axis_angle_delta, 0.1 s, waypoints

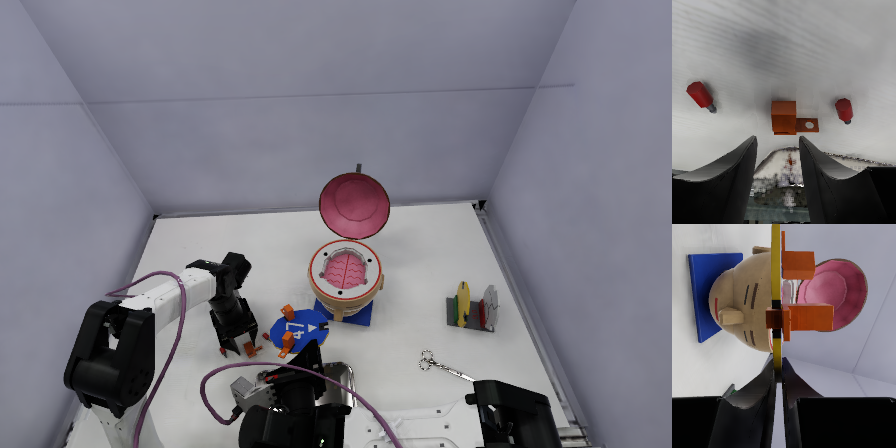R 206 3 207, 94 17 -31, 31 5 95, 5. L 286 184 36, -8 -3 -100, 45 -89 -1, 37. Camera -46 -53 878, 65 -1 -76, -4 -100 -2

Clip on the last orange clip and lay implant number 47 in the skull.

right rotation: -0.46 -0.77 0.44 0.4; gripper: 0.0
left position: 1.0 0.0 -1.0; rotation: -0.60 0.78 -0.20 7.8; gripper: 3.6
